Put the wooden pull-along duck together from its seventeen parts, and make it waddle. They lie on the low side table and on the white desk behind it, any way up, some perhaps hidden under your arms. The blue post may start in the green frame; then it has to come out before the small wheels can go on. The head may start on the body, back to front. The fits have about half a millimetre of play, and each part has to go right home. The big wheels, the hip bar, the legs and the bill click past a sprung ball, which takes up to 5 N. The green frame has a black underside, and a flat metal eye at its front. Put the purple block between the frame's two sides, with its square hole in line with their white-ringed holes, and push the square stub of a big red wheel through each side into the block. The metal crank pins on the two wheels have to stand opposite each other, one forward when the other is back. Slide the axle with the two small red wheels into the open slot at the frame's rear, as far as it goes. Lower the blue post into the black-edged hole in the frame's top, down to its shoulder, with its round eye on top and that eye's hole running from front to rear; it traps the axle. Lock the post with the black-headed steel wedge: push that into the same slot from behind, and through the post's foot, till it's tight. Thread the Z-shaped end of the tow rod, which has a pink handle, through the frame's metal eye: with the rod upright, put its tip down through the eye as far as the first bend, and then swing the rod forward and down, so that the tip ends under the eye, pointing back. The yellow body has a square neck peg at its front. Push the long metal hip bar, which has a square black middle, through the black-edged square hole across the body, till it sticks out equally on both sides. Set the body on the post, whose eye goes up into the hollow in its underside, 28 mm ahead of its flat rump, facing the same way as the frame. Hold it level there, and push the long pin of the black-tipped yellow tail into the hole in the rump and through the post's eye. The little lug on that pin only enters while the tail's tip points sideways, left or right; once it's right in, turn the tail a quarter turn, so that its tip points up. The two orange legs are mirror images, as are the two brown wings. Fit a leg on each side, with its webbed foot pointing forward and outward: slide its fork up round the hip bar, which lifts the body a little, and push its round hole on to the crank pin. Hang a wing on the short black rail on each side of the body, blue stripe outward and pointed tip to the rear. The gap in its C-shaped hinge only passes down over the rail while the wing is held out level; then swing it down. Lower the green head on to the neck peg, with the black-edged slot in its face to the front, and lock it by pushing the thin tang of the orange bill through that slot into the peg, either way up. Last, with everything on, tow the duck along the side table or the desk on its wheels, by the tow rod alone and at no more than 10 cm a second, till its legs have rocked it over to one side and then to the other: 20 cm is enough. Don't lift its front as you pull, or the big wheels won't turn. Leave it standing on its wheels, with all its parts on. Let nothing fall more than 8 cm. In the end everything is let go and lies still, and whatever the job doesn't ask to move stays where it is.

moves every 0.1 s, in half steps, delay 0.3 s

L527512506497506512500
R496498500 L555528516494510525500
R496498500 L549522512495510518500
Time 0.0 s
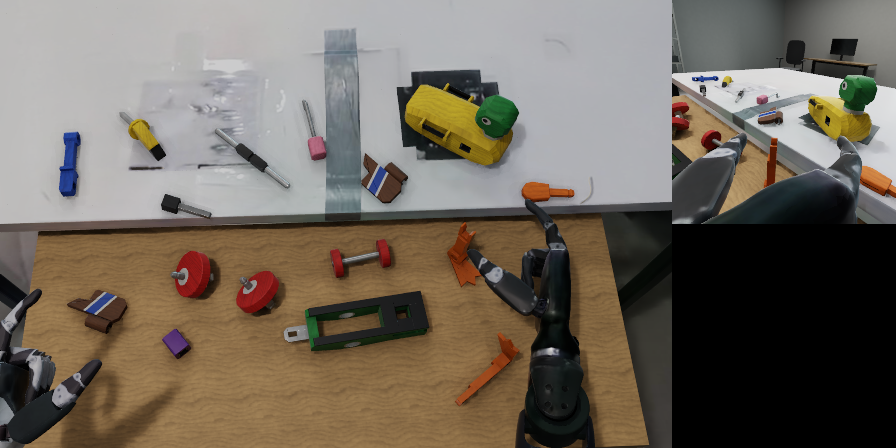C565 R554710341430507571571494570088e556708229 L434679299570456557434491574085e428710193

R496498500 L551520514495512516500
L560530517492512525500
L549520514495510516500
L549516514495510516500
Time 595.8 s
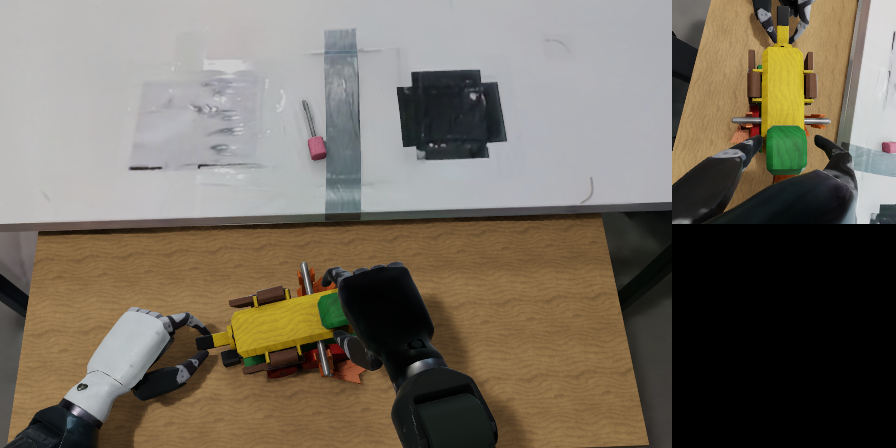C565 R502698312460589521478469592052e541707233 L460726311586549516512451586027e388691231

R539454509499498516500 L501470586511510535500
R527472508501500510500 L493476567510502523500
R529476508501500510500 L499478566510502519500
R528476504499498514500 L509488567508504525500
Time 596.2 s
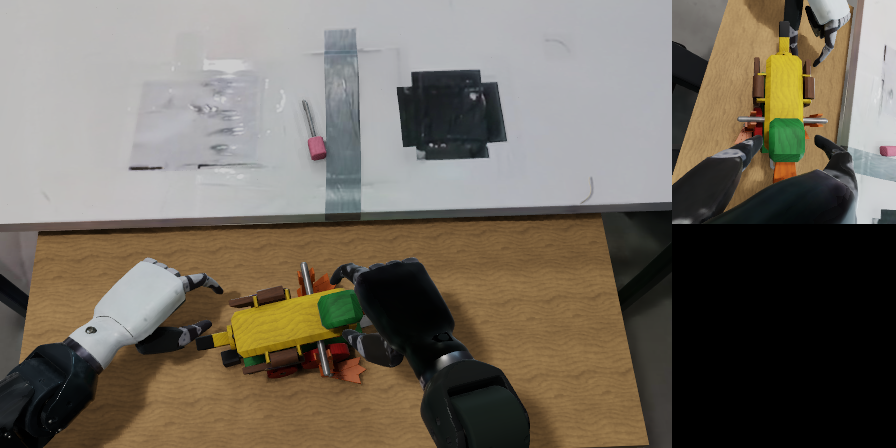C565 R505693311450585516478470593052e545707236 L463721322575566507536451580037e387685246

R535478507501502512500 L511486565508502523500
R549492514503508514500 L519476569510502521500
R566504517506514520500 L522478573510504523500
R572514519503518518500 L519482569510502521500
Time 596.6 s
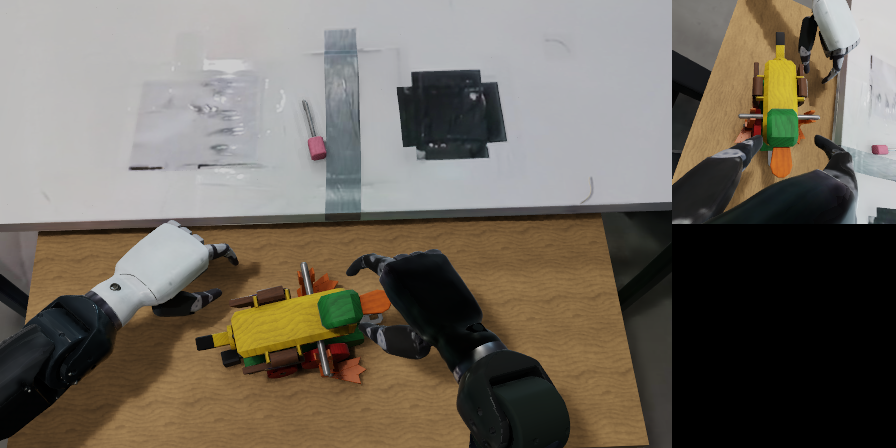C565 R510689312442580514479469593052e549706238 L467718331564576505549454574037e391681258

R569522515501520518500 L523476570512500521500
R564516517504518520500 L527478570512502523500
R555516514501516516500 L525478564510502519500
R550520518501518518487e482506475 L525476566512500521500
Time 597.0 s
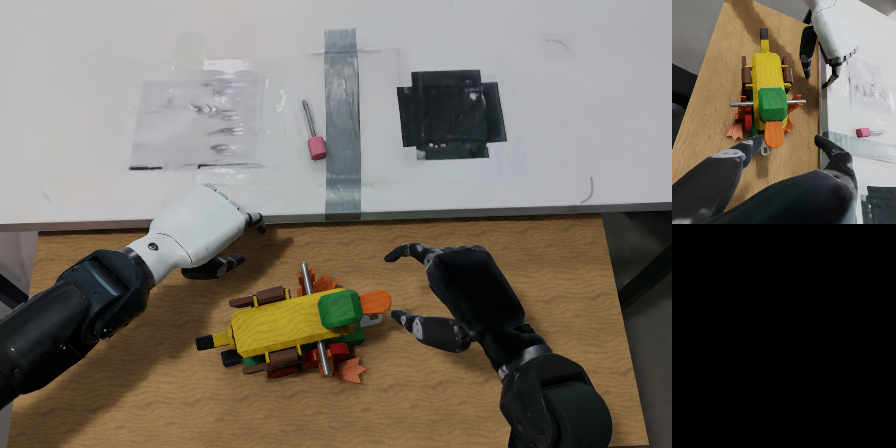C565 R520687315434571522491463592052e553707234 L475714340553585506561457567037e398678270

R544520523502518524487e470506478 L525480570512500527500
R532520520500516522494 L523480560510498519500
R528526524498516522500 L525478564512498521500
R526528530500518526500 L523484570514500527500
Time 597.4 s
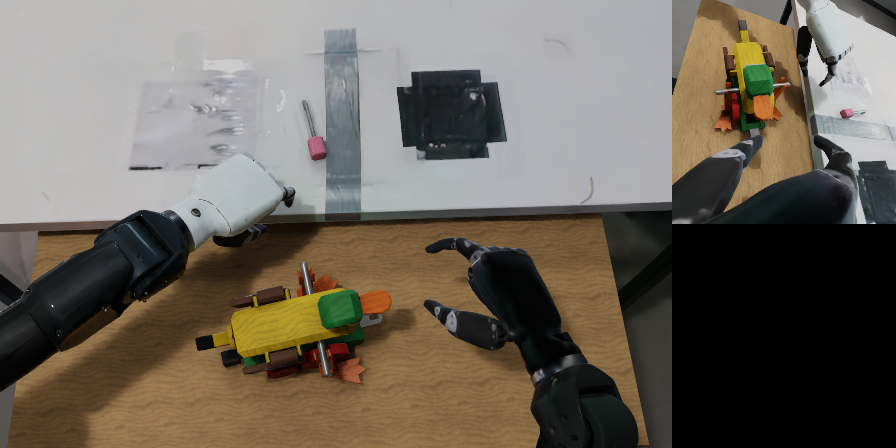C565 R530689319428562532506460592048e553708229 L483712349539592509571464561037e408673280

R522526522498514520500 L514486557510498519500
R516532525498516520500 L517486561512496519500
R519534537498520526500 L514496571512496529500
R517546541494524531500e476498500 L514504577513496535500
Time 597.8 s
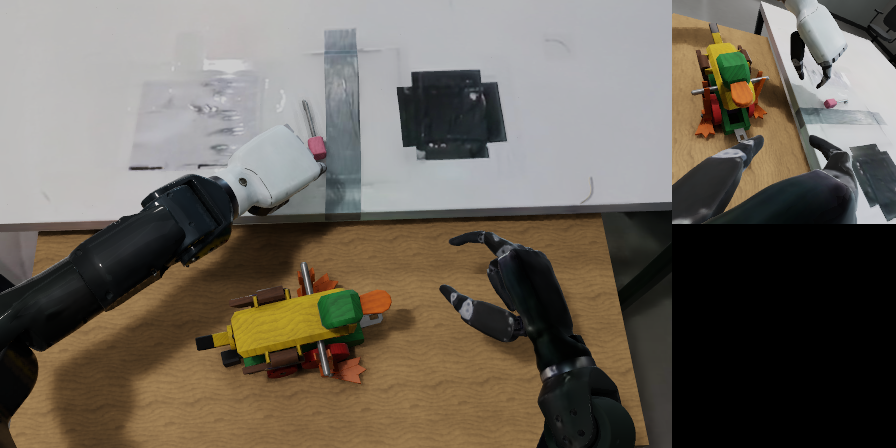C565 R536694324423551540523463590045e548709227 L490709358525596514579472555037e419667289

R515548541494526531500e478498502 L520502573513498533500
R513548539494526529500 L509510565511498533500
R507546540494524529500 L501514560511498533500
R509538539496526528500 L493508541508496519500
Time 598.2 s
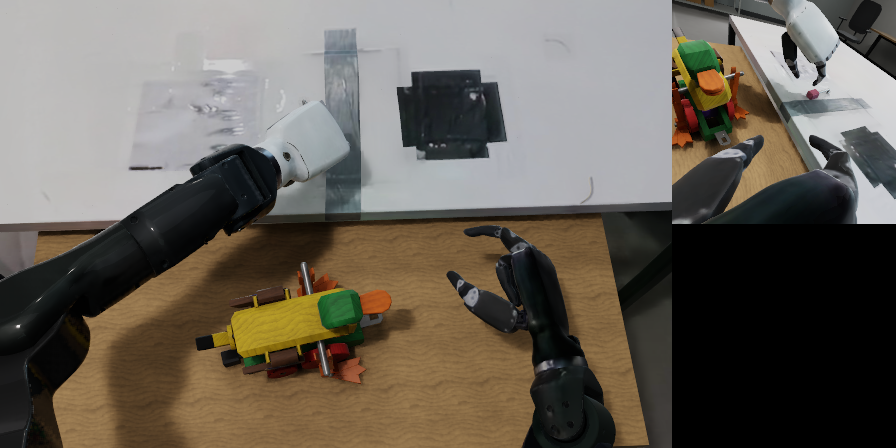C565 R541700331423538551542470586045e544709227 L495710369505598521585485551037e433661295

R509530539498528526500e475494516 L492500523502492506500
R502516524499516518500e497498508 L483498515502492498500
R500518520497512514500 L475500514502492498500
R508516521497518514500 L471502514502492498500
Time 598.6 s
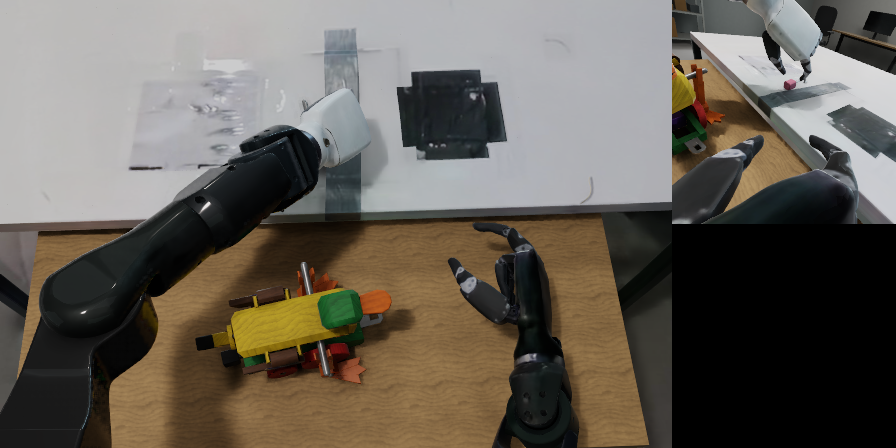C565 R544709338428526564562482577045e538708229 L499712376487596526588499547037e449657298

R508516521497518516500 L469502516500490498500
R499508514499510512500e502500506 L477502512500492498500
R503508512499510508500e510502503 L487500507
R505510510498508504500 L496500502
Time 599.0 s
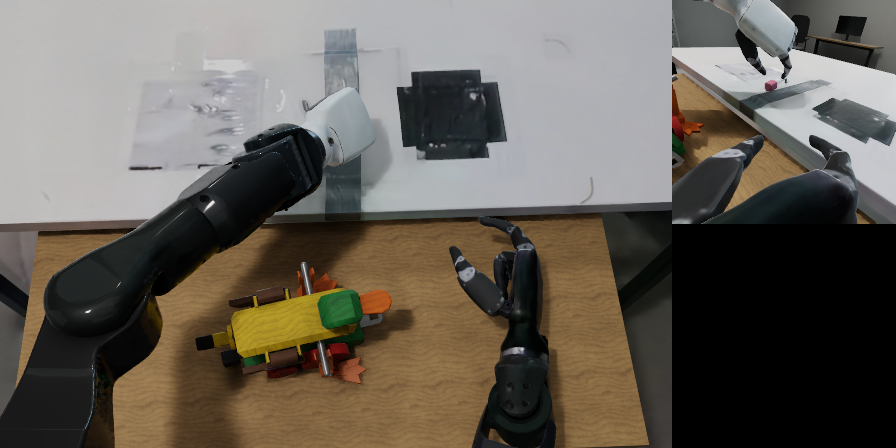C565 R545713342433520571571490570045e536707231 L499712376487596526588499548037e450657298

R507514510496510506500
R505510512497510508500 Le498488504
R503508512499512508500 Le498488504
R503508512499510508500e506500506 L494498502
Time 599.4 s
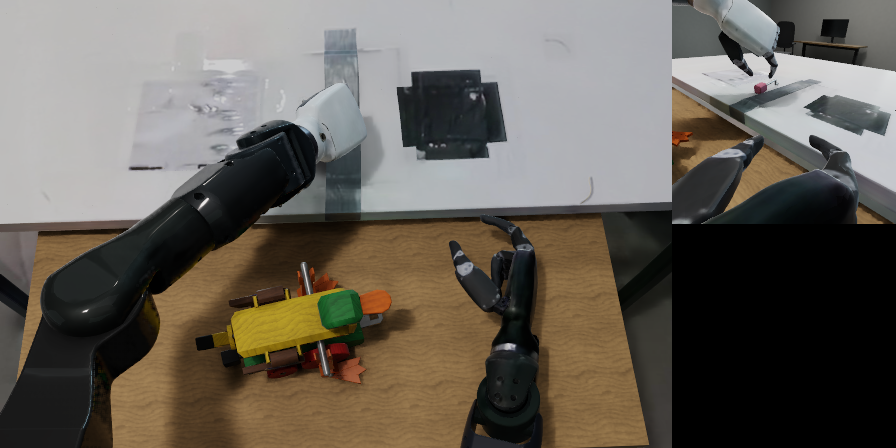C565 R546715344437517576576495564045e535707232 L497712378486596526587499549037e449657298

R501504508500506506500e512502501 L498494504
R498502502
hold
hold
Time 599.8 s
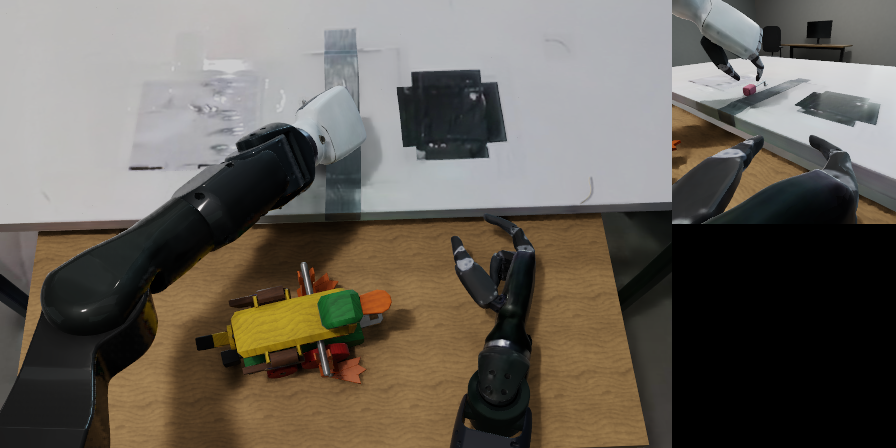C565 R547716345442514580581500559045e534706233 L497713377487596525587499550037e449656298

hold
hold
L500516500
L498526502
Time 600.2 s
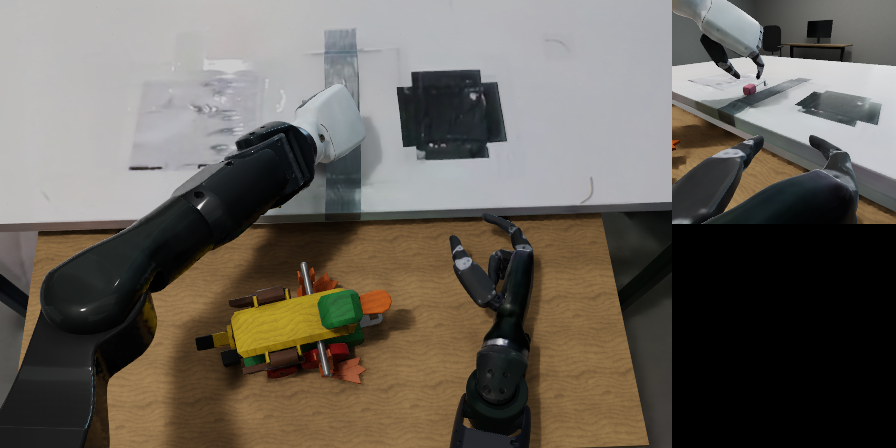C565 R547717346442514580581500559045e535706233 L497712377487596525587499550037e449656298

L496534500
L504528494
L504526494
L502524496
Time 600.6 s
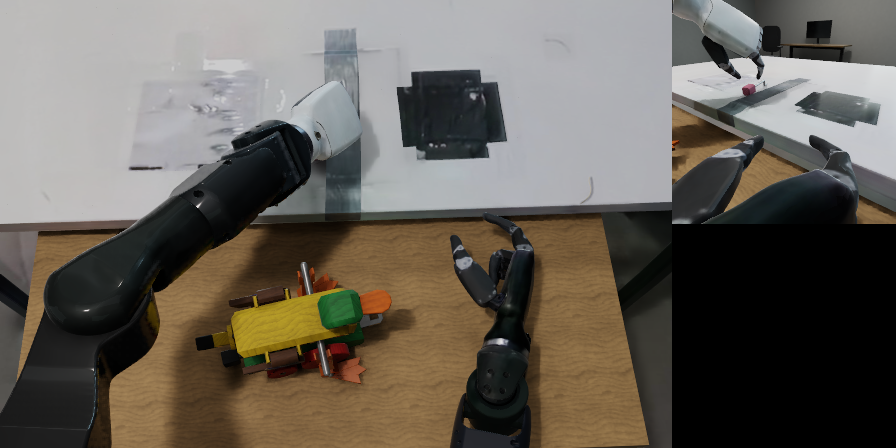C565 R547717346442514580581500559045e535706234 L495713379487596527586497551037e450656298

L502526496
L502528494
L502526494
L502526496
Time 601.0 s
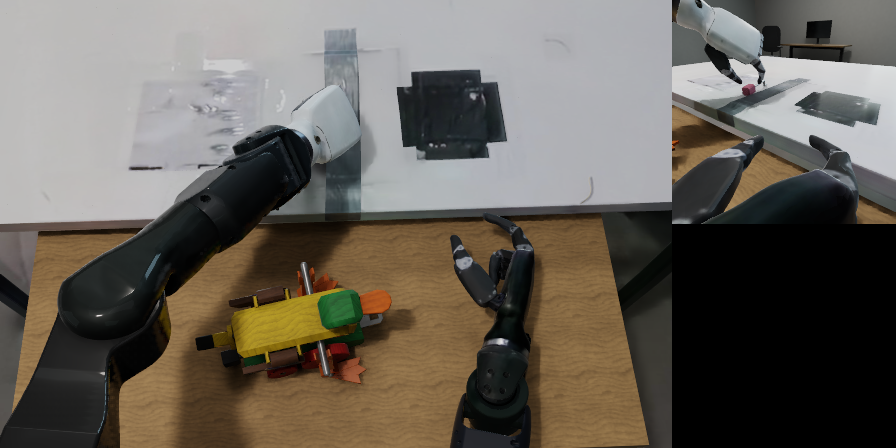C565 R547717346442514580581500559045e535706234 L495716380488595527586497551037e453658298

L502520496
L504514494
L505510492
L503510492496502500460
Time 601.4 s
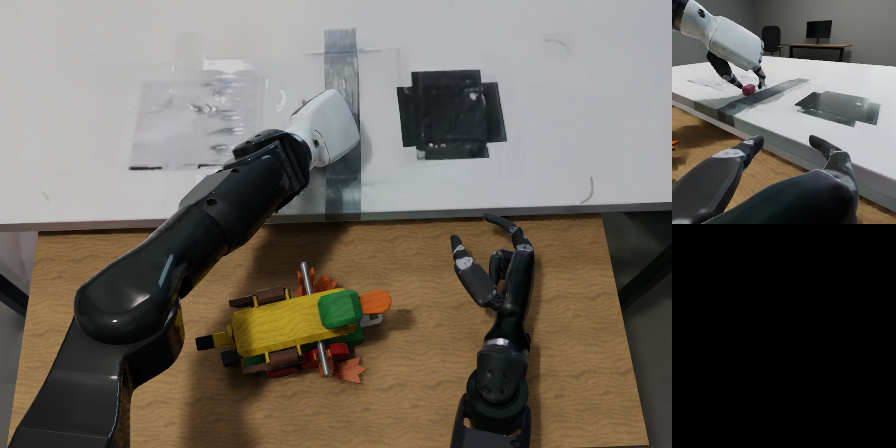C565 R547717346442514580581500559045e535706234 L495719380487595527586497551038e455659297

L502510494496502500460
L502506496498502500481
L502506494498500502481
L502506496498500502481
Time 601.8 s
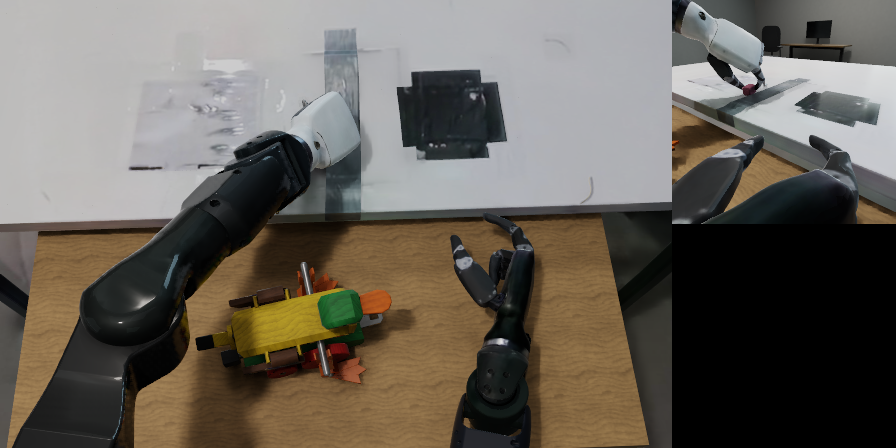C565 R547717346442514580581500559045e535706234 L495720380488596526586497551023e456659297

L498506496
L502506496
L500506496
L500504496
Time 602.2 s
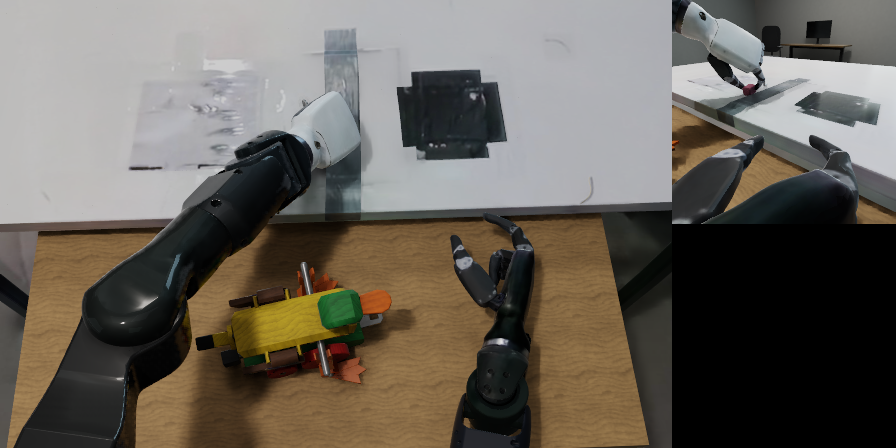C565 R547717346442514580581500559045e535706234 L495720380487596526586498551023e457659297

L500504496
L498504498
L498504498
L500504498
L500504498
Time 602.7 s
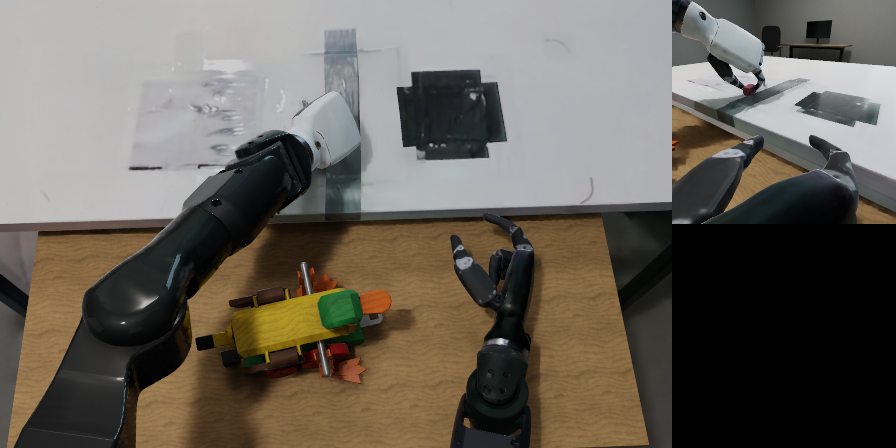C565 R547717346442514580581500559045e535706234 L495720380487596526586498551023e457659297

hold
L502502498
L502504498
L502504498
L504486498
L504470498502500498490
L521472488502492498490
L542478479504488496490
L535480489504492496490
L541482489504494496490
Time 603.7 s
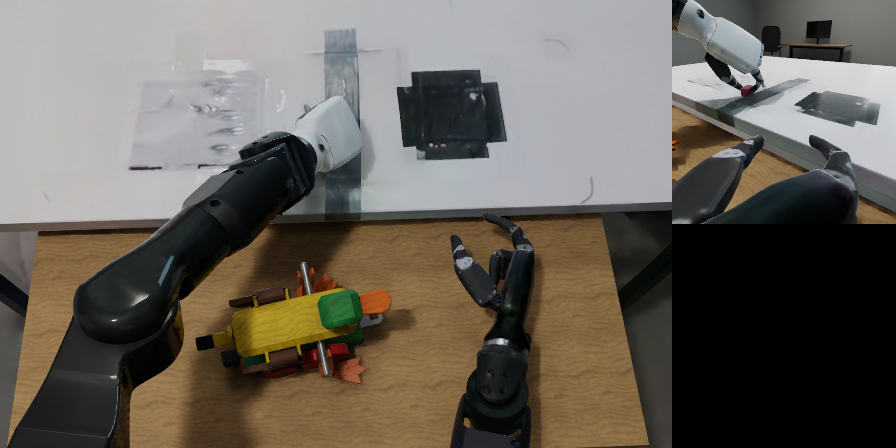C565 R547717346442514580581500559045e535706234 L496720378485596524586501551023e455659297

L537480491506490496490
L539480489506490496490
L534482493504496496490
L526480498504494496490
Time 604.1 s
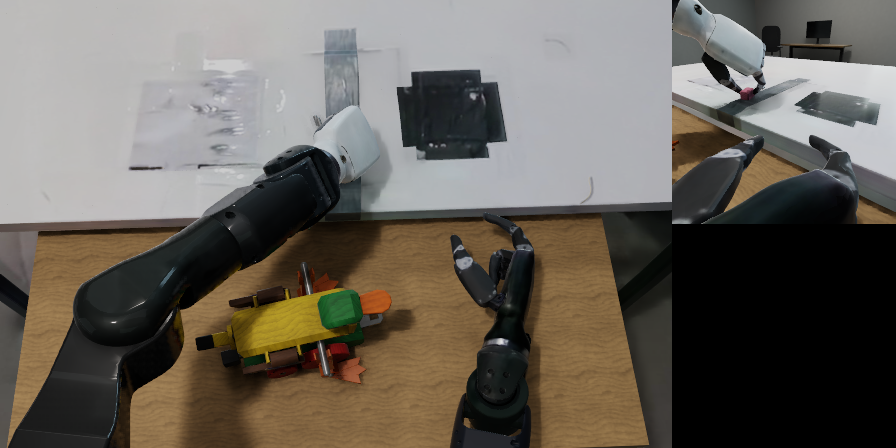C565 R547717346442514580581500559045e535706234 L501720373483596523583501556023e455660296

L520478502506492496490
L522480502506494496490
L524482500506496496490
L520482502506494498490
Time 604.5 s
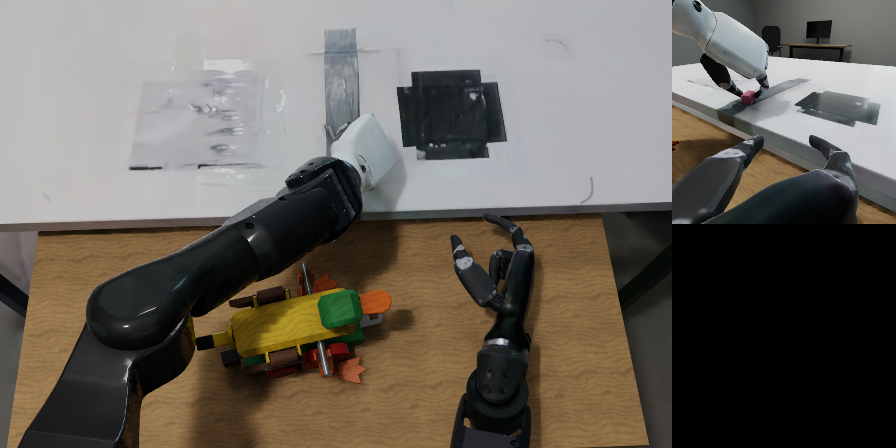C565 R547717346442514580581500559045e535706234 L506720370482596522580501560023e458661296

L518480503506494498490
L518480503506496496490
L515480507506496496490
L509480509504496498490
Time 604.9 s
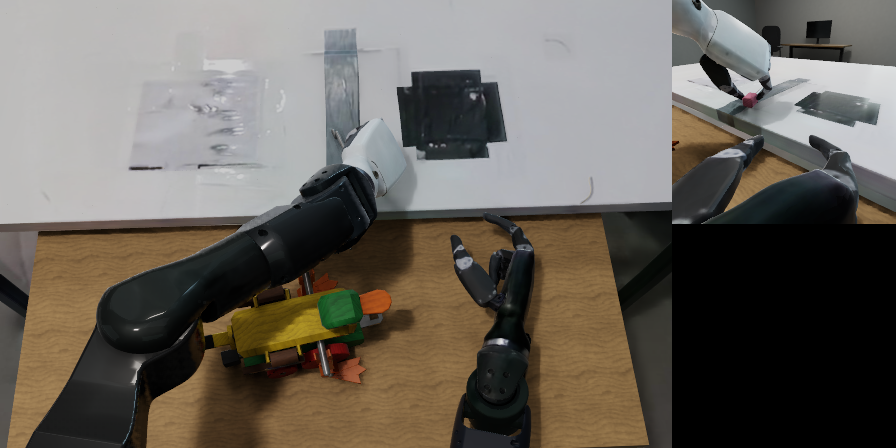C565 R547717346442514580581500559045e535706234 L509720368482596521579501562023e460662295

L505480512
L503478514506498498490
L501480516506498498490
L501480514506498498490
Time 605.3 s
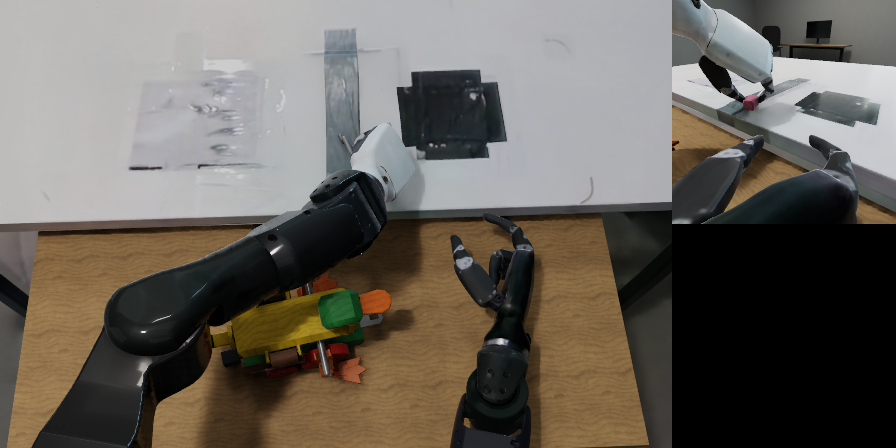C565 R547717346442514580581500559045e535706234 L512720366482596521578501562023e461662295

L501484512
L503486508
L502490506
L500496504
hold
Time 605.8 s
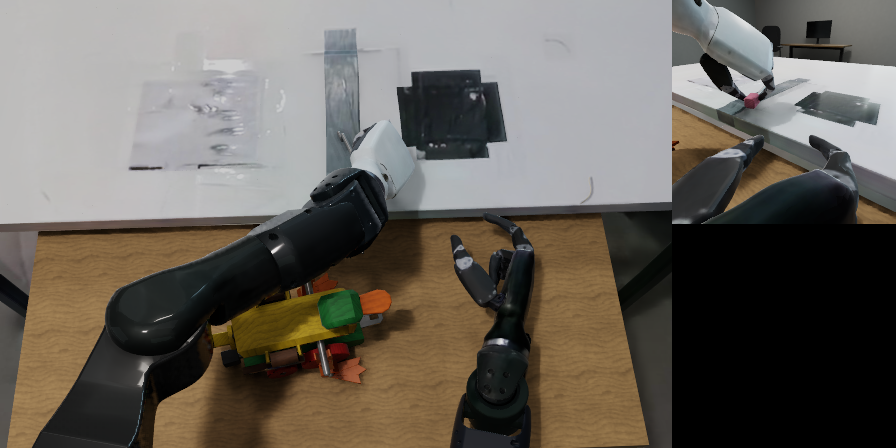C565 R547717346442514580581500559045e535706234 L512719367482596522578500563023e462662295

hold
hold
L523498486500494500490
L544496473500486500490
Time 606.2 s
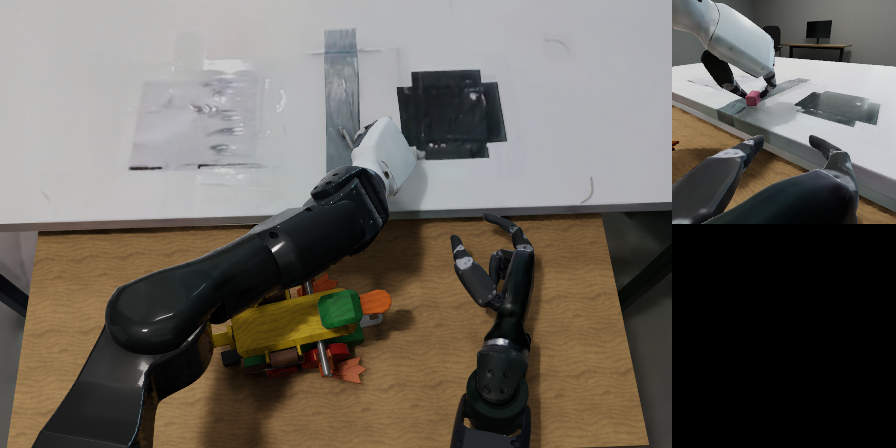C565 R547717346442514580581500559045e535706234 L512718368483596523578499563023e462661295

L565498461500486498490
L571498456500490498490
L550500468
L536502477498494500490
L529504480500492500490
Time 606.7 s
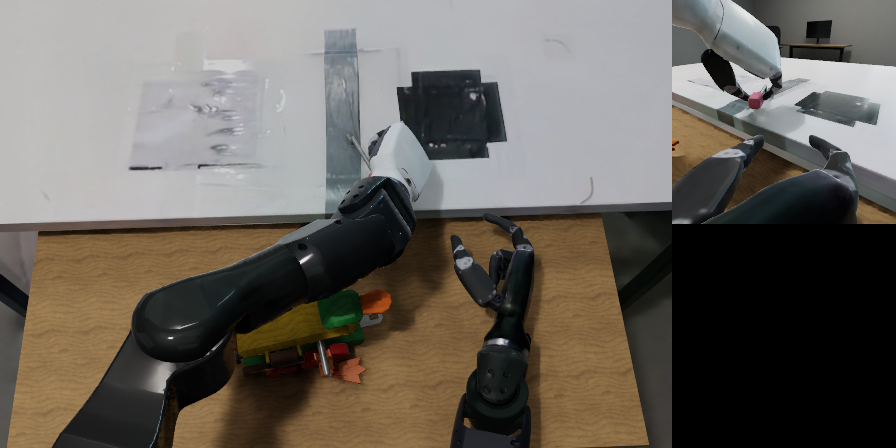C565 R547717346442514580581500559045e535706234 L518717364481596522571498570023e469662293

L529502480500492500490e538512477
L529504480e531512480
L521518480494498498490
L505528486
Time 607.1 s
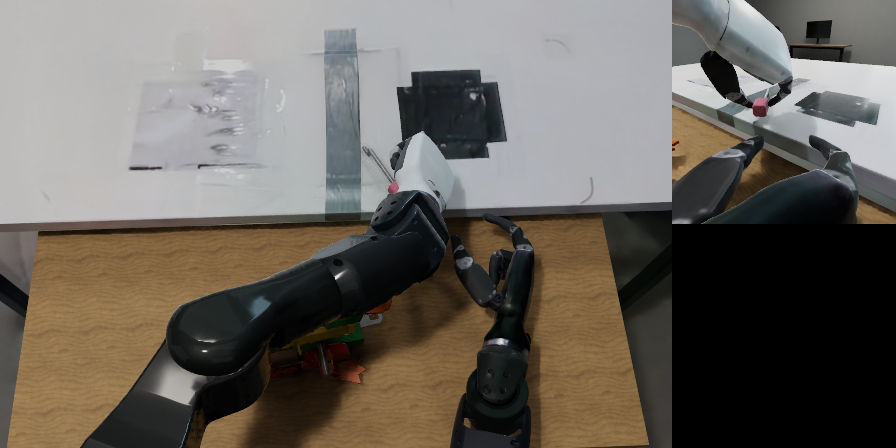C565 R547717346442514580581500559045e535706234 L524716361480595522567497574023e476662290

L503526490
L507524489
L507520489
L503520490
